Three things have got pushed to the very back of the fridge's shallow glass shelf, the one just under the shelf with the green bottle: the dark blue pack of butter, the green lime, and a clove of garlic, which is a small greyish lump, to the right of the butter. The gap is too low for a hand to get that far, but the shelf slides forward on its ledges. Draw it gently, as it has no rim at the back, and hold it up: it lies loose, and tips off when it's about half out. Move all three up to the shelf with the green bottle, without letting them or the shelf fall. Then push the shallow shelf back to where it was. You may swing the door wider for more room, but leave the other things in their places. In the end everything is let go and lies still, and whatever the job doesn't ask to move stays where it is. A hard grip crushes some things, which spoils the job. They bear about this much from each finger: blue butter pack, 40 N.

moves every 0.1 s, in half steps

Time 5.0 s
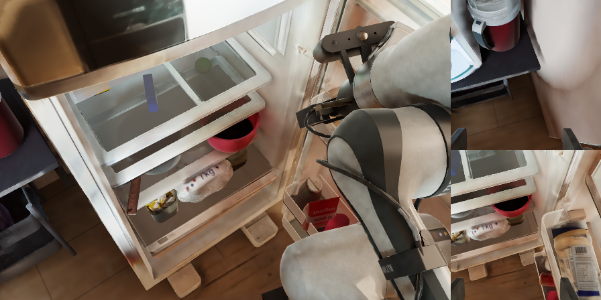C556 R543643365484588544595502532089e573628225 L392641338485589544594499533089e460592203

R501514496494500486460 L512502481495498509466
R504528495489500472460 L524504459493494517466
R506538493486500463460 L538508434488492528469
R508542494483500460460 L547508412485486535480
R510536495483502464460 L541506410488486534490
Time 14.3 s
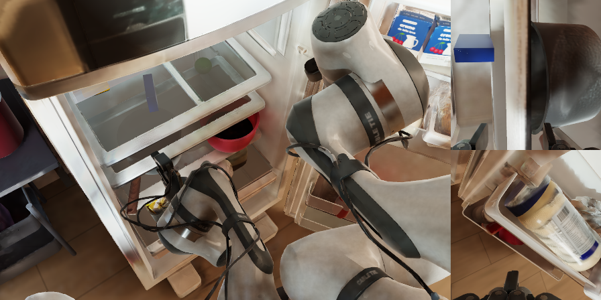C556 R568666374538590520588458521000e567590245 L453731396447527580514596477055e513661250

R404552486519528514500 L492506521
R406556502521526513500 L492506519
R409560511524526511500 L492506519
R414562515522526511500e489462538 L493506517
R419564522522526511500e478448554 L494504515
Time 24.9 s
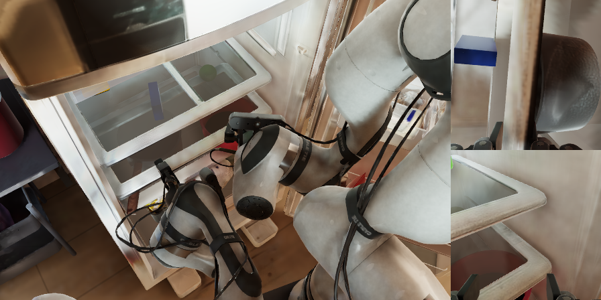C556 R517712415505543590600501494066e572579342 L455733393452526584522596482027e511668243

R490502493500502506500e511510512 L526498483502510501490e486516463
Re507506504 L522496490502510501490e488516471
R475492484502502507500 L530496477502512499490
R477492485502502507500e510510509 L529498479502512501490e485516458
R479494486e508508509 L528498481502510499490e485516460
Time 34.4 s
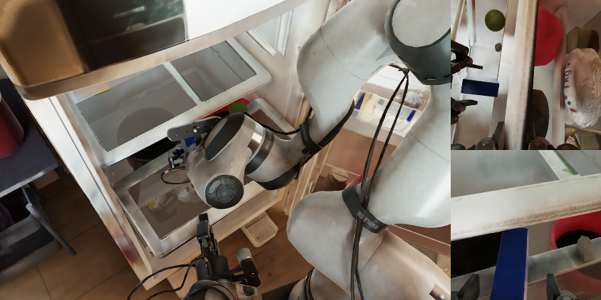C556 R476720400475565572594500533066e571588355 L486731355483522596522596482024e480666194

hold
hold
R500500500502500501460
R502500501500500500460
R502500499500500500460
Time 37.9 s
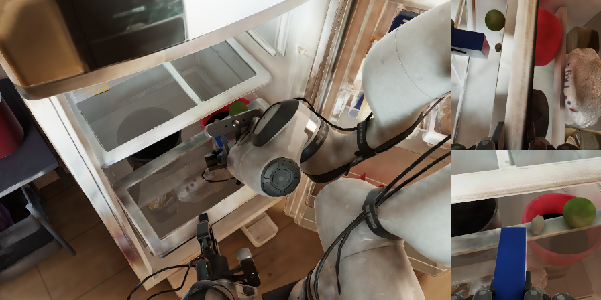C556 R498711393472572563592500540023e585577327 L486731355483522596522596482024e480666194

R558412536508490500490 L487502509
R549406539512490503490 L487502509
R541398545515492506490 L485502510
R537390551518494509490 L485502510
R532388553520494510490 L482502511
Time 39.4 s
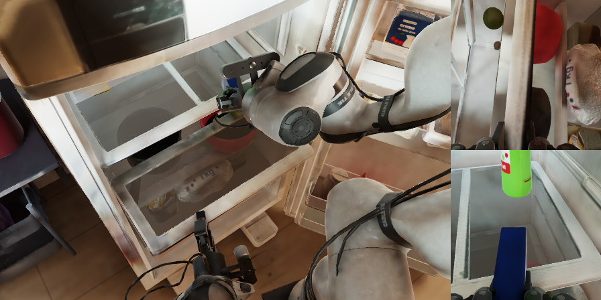C556 R503688420470559575593499537023e595580320 L484732356483522596520596481024e482667196

R475476605505514497490 L497498495
R475478605505514497490 L497496495
R479484608501514498490 L497496495
R487492602499516498490 L497496495
R491494595499514498490 L497498495
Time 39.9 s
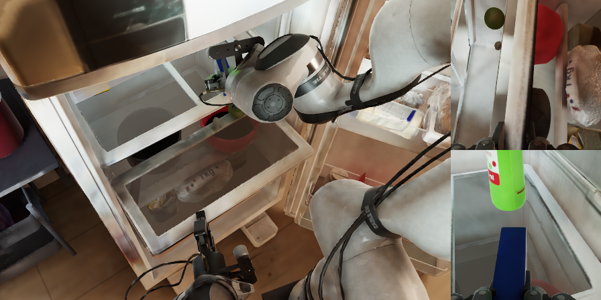C556 R497690435477561576596500530023e584579333 L484732356483522596521596482024e482667196

R496492578499512498490 L497498495
R502494563499510498490 L497500495
R507494548499508498490 L497500495
R512496537499506496490 L497500495
R515496527499504496490 L497500495
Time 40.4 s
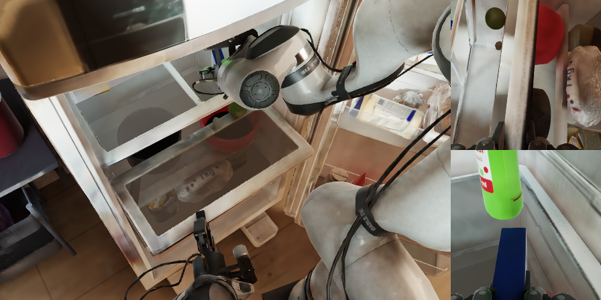C556 R495691441479562576597501526023e580580339 L484731356483522596522596482024e482667196

R516498523500504494490 L497500495
R517500522500504494490 L497500495
R517502520500504494490 L497500495
R517502520500504494540 L497500495
R519502520499504496540 L497500495
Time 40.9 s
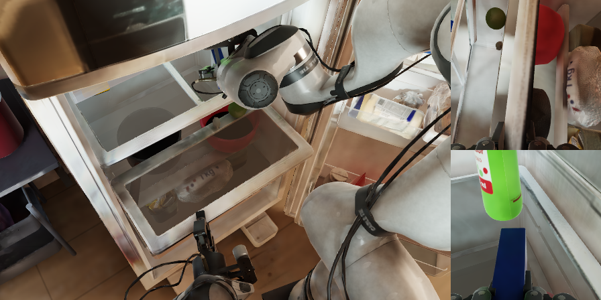C556 R494691441479562576597501526024e580580339 L484731356483522596522596482024e482667196

R518500518499504496540 L499500496
R515496519499502496533 L499502498
R518484511504504495524
R518476501506506495515 Le508490502
R523460478513508498506 Le508490502
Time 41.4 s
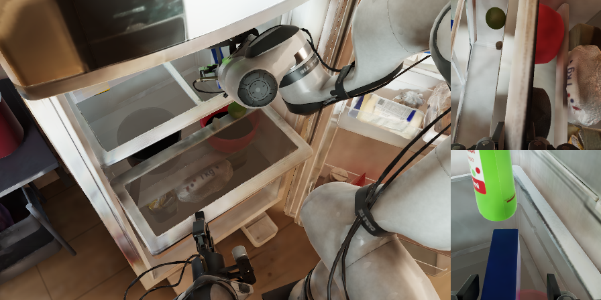C556 R496691442481562577597500524067e580580338 L484731356483522596522596482024e482666195

R528446454517510499500
R540460428521512498500
R551480413524512497500 L504500501
R552496407524512497500 L504500501
R549516412521510500510 L504500501
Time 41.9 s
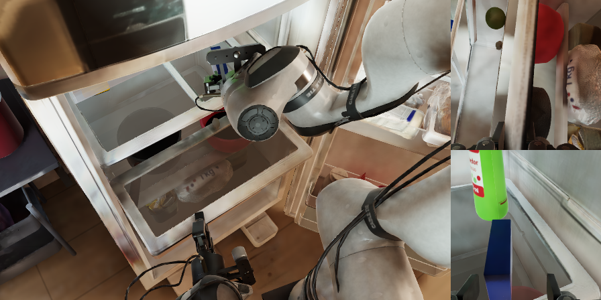C556 R502686430488553584598495517068e582575326 L484731356483522596521596482024e482666195

R544528419518508501510 L504500501
R538534426516506503507
R523518449513504504500
R519524458511502505500
R517532463509502505500
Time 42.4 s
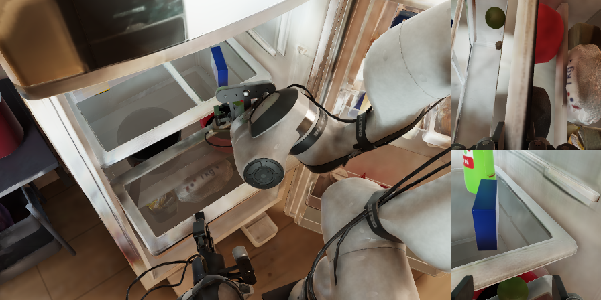C556 R508694418492548587599491513076e583575323 L484731356483522596522596482024e483665195

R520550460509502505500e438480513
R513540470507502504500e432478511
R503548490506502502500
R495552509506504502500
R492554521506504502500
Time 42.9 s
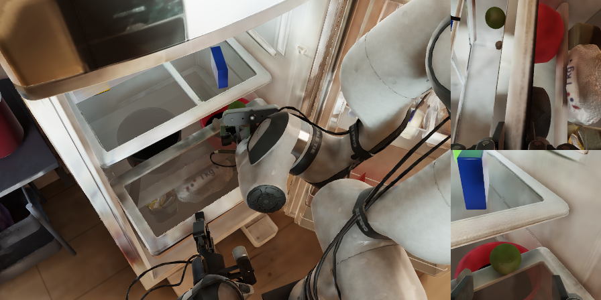C556 R513707411496549587599492509076e573573329 L484731356483522596522596482024e483665195

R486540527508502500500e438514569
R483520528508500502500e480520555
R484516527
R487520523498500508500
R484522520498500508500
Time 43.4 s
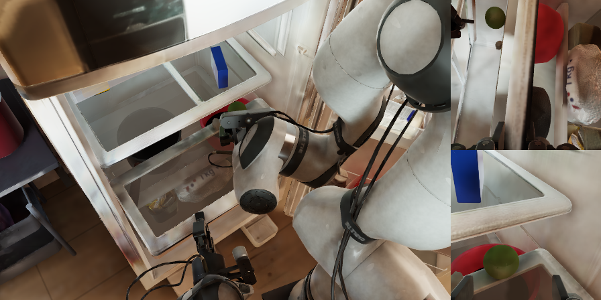C556 R512711416498546589599490507076e564574337 L484731356483522596522596482024e483665195

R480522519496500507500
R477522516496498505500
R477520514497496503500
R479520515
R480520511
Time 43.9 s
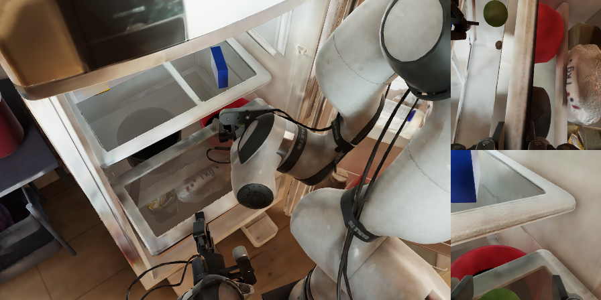C556 R512714419499546589600492505076e567578342 L484731356483522596522596482024e483665196

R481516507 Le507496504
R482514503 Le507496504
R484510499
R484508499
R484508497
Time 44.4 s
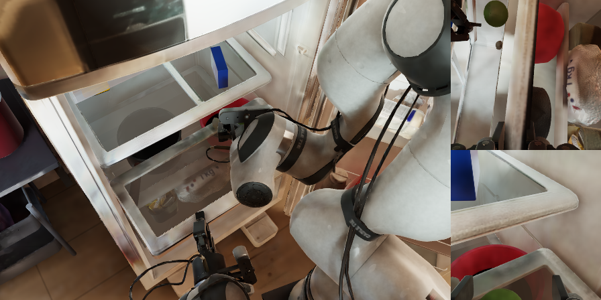C556 R511715420499547588600492506076e568579345 L484731356483522596522596482024e483665196

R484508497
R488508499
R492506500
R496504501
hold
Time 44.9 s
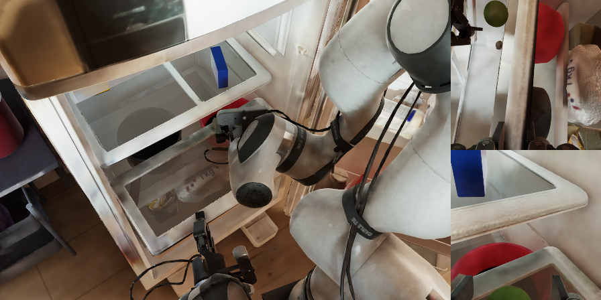C556 R509716420497547588599493508076e570581346 L484731356483522596522596482024e484664196

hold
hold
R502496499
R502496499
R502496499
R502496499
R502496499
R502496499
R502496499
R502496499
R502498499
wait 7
